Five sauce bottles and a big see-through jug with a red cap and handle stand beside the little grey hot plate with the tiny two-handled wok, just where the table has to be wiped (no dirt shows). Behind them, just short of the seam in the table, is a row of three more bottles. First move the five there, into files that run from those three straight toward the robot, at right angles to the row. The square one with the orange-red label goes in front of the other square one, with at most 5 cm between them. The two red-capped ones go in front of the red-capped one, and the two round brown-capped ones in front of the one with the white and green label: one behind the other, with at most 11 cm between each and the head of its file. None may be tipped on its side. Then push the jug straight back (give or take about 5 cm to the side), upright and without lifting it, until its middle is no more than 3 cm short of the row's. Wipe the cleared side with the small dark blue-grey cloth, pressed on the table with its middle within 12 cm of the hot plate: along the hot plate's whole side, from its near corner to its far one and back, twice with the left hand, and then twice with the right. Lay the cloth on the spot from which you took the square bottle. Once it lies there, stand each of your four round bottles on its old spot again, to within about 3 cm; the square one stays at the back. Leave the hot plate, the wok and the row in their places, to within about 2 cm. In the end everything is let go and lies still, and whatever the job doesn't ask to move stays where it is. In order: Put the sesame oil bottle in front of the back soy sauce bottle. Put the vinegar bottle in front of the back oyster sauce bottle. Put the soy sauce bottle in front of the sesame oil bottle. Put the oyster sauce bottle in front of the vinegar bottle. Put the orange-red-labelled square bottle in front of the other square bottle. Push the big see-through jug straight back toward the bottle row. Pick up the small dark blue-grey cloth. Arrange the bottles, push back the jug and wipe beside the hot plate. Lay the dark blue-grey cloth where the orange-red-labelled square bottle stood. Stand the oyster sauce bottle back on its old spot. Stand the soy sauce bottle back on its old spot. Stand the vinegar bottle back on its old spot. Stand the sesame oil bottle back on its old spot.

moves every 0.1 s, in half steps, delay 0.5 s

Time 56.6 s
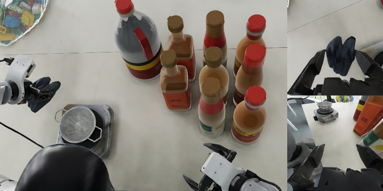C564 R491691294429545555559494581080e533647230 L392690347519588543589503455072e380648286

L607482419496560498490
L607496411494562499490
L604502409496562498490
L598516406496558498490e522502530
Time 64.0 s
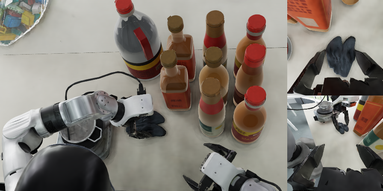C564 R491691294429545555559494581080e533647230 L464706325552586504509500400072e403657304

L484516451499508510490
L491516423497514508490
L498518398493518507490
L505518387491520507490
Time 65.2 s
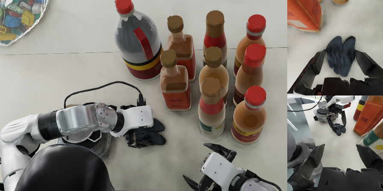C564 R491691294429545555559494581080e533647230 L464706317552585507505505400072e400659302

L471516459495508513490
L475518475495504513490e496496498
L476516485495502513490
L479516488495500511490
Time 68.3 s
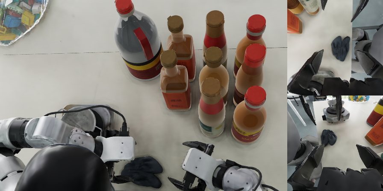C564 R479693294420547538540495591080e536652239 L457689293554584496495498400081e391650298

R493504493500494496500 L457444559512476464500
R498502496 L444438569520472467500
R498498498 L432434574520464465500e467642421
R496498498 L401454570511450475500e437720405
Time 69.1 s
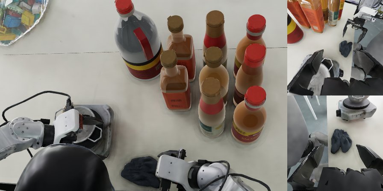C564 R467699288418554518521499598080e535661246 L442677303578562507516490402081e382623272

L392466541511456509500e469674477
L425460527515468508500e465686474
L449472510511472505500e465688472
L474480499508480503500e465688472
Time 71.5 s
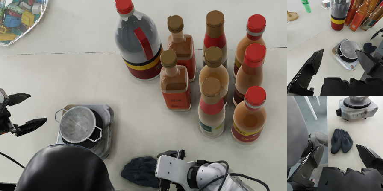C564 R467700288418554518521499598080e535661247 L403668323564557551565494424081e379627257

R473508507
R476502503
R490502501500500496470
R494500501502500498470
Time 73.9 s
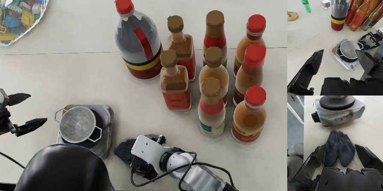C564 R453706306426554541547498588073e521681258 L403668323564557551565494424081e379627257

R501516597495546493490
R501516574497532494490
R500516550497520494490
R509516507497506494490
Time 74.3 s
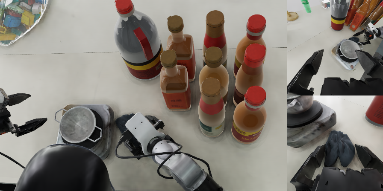C564 R452707323446555563576499566073e507688263 L403668323564557551565494424081e379627257

R515516474495496494490
R518512433495478494490
R511512406494464497490
R504512391494450497490
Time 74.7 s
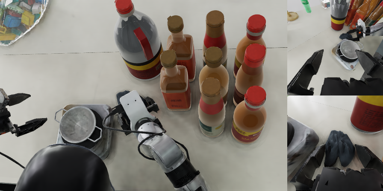C564 R451707339462555574589499546073e496689270 L403668323564557551565494424081e379627257

R499512385492444499490
R491510386492438501490
R495516386490438499490
R495512388492438501490
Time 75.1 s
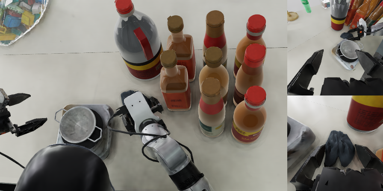C564 R455706336461555574588497548073e499689268 L403668323564557551565494424081e379627257

R503514387492438499490
R509512390492440499490
R510510394492442499490
R514514416494458497490e527470473
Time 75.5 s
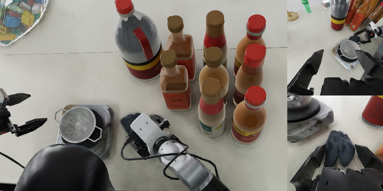C564 R456706319441555559568494573073e514685261 L403668323564557551565494424081e379627257

R515514436494470497490e517480476
R506514481496494496490
R502514516495512494490
R496514555495534494490
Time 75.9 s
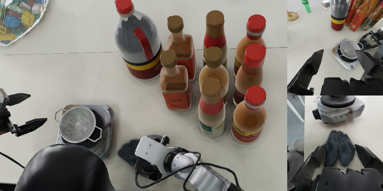C564 R456706301423555533537496593073e525677256 L403668323564557551565494424081e379627257

R497512581495550494490
R503516594495560493490
R505516596493562495490
R511518595493564493490
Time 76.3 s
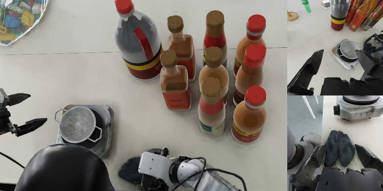C564 R456706292419555520522497598073e528675253 L403668323564557551565494424081e379627257

R509514596495562494490
R511516595495560493490
R509518596495558493490
R505518594495552494490
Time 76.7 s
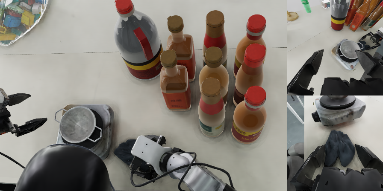C564 R453706306427555541547498588073e520682257 L403668323564557551565494424081e379627257

R501516595497546494490
R502520572495534493490
R506520552495522493490
R509516507495506494490
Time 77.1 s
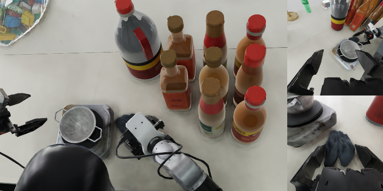C564 R452707321443555561572499569073e508688262 L403668323564557551565494424081e379627257

R517518474495496494490
R519516435495478494490
R514514408496464496490
R507514390494450497490
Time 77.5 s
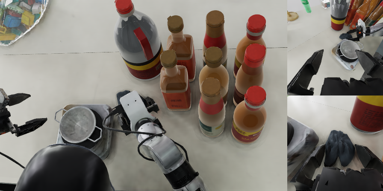C564 R451707339462555574589499546073e495689269 L403668323564557551565494424081e379627257

R501516385492444497490
R495514384490440497490
R495516384490438499490
R497516386490438499490
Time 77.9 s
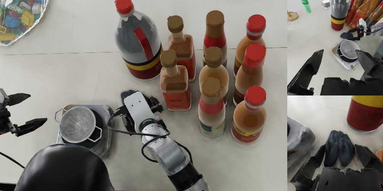C564 R454707336461554575588497548073e498689267 L403668323564557551565494424081e379627257

R503516387490438499490
R505512389490440499490
R516514393492444497490
R516514416494458497490
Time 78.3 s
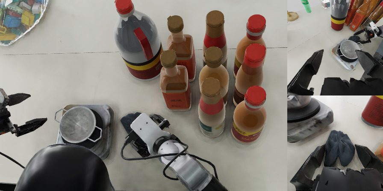C564 R456706319441555560568494573073e513686260 L403668323564557551565494424081e379627257

R515514436494470497490
R510514463494486497490
R508514479494494497490
R507514489493498495490
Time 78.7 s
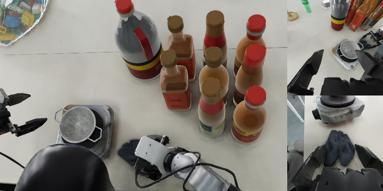C564 R456706301424555534537496593073e525678256 L403668323564557551565494424081e379627257

R509514489493500495490
R509514491493500495490
R509514493495500494490
R507512495496500496490
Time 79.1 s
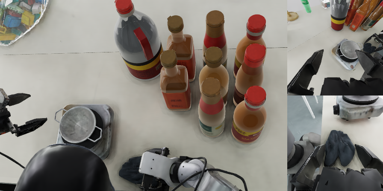C564 R457707292419555520521496598073e529674253 L403668323564557551565494424081e379627257

R507512495
R506510497
R506510497
R506510497
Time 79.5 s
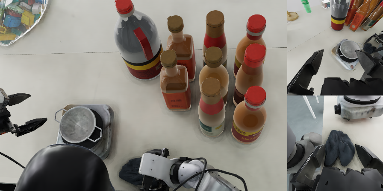C564 R457707292419555519521496598073e529673253 L403668323564557551565494424081e379627257

R506508497
R506508499
R506508499
R506510497
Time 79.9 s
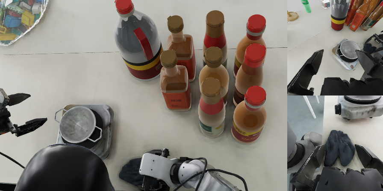C564 R457707291418555518520497598073e529673253 L403668323564557551565494424081e379627257

R506510497
R506508497
R506508497
R506508497
R502498502498496496490
R499484506497488494490
R491482513497470494490
R482482518498454498490
R474484519498442502490
R472484515500438504490
R468484522503438506490
R467484528505440506490
R469492530505452506490
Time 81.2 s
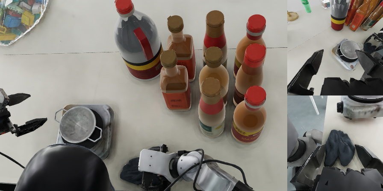C564 R458706292420559511512498599073e529673257 L403668323564557551565494424081e379627257

R479502529504464504490
R484504520507478505490
R490502517509488505490
R493500513508496503514
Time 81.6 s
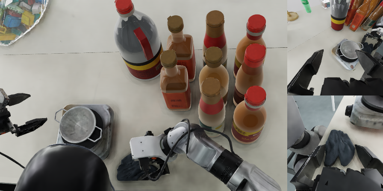C564 R454706295423560481477501597073e524673273 L403668323564557551565494424081e379627257

R495498513506498503510
R495494511506498503508
R491490511506500503500
R491490511504500504500
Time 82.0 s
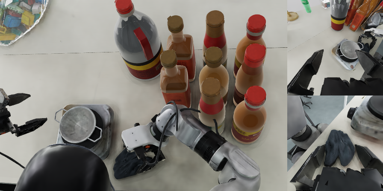C564 R450707298429559462454502589073e515674283 L403668323564557551565494424081e379627257

R491490511504500504500
R493490509504500504500
R495492509504500504500
R495492507
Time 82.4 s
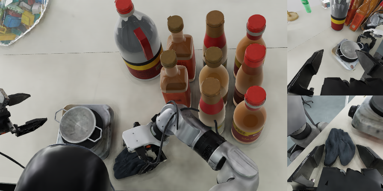C564 R450708298429559461452501588080e514674283 L403668323564557551565494424081e379627257

R494492505
R496492502
R496494502
R496494500
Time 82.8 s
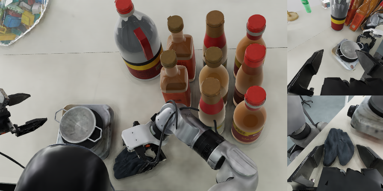C564 R450708299430560462453501588081e514674283 L403668323564557551565494424081e379627257

R498496500
hold
hold
hold
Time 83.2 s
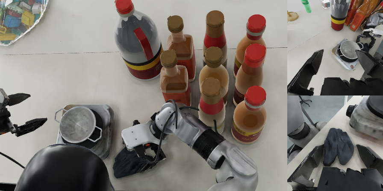C564 R450707300429560463453500588081e514674284 L403668323564557551565494424081e379627257

hold
R498484498502500498500
R498468498504500496500
R504436500503504492500
R508410499503506490500
R518388498503514490500
R524378495499520492500
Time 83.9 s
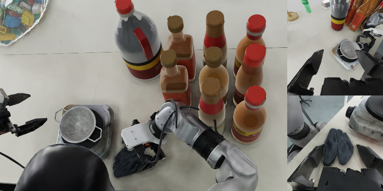C564 R450707300429560463453498588081e514673284 L403668323564557551565494424081e379627257

R540374497496530496500
R548374500494536501500
R559378505495542507500
R563382507495544511500
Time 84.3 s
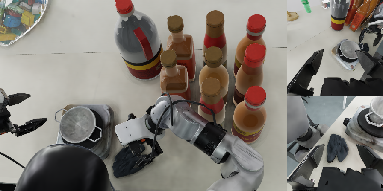C564 R450695301431565467454497589081e517667286 L403668323564557551565494424081e379627257

R576392511496548517500
R584396516496552519500e551452432
R593408521497554523500e547460418
R598416527499556524500
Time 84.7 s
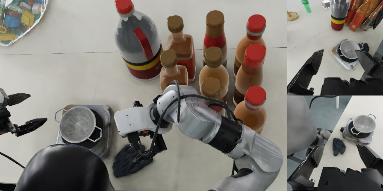C564 R457673301429567479470498595081e524656286 L403668323564557551565494424081e379627257

R604432530503554526500
R608438532507552525500
R613452533511552525500
R619460537512554521500
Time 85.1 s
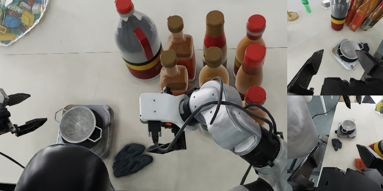C564 R469657303422562497494497600081e532648278 L403668323564557551565494424081e379627257

R629476537514556517500e504516447
R635486535516556516500e501518454
R628500527514552513500
R615502523513546509500
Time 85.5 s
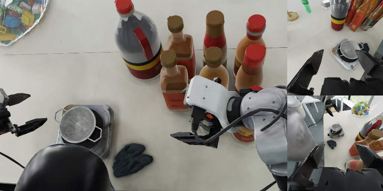C564 R489645307417550525529501596081e537646263 L403668323564557551565494424081e379627257

R584506514508534503500
R557508509504522500500
R531508505500512498500e500492486
R518506502498506498500e501488488
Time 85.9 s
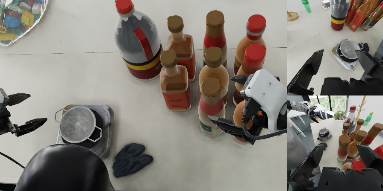C564 R510643313424538553557501582081e538649254 L403668323564557551565494424081e379627257

R508504501
R504500500
R506502499
R506502499
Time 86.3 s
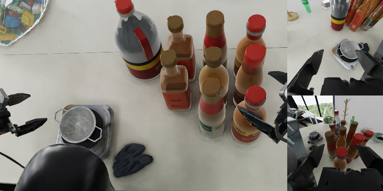C564 R522643315433532568571498571081e538652251 L403668323564557551565494424081e379627257

R504502502
hold
hold
hold
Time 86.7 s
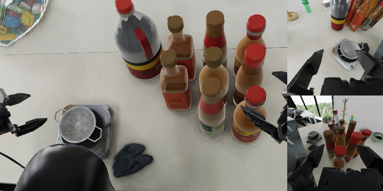C564 R524643316434532568572498570081e538652250 L403668323564557551565494424081e379627257

hold
hold
R498514502500502500494
R494526505500502502494
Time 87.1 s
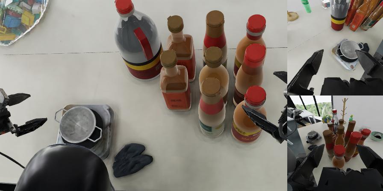C564 R524643316435532569572498569081e538651250 L403668323564557551565494424081e379627257

R489544509500500502493
R485554514502500500500
R485562514502500500494
R485562514502502500495
R489546511502502498493e493522489
R491532507502500498495e495510491
